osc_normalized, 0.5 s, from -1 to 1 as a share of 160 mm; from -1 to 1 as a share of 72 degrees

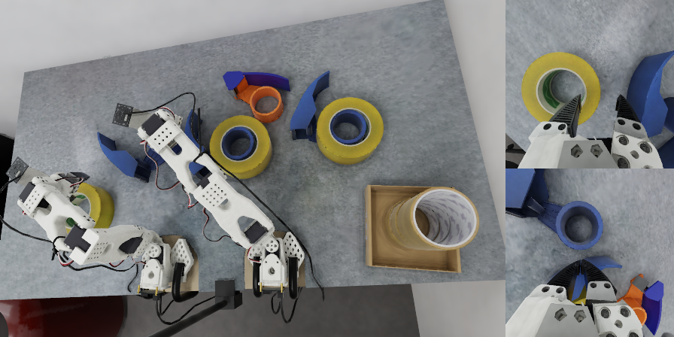R 251 79 89, 29 21 -93, 91 -35 21, 0. L 135 300 88, 21 24 -95, 81 -59 3, 46. Camera -19 -200 700, 26 18 -95, -4 -98 -19

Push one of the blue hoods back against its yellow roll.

[0.031, -0.032, -0.200, -0.033, 0.041, 0.000, 1.00, 0.005, 0.007, -0.217, 0.009, -0.007, 0.003, 0.17]
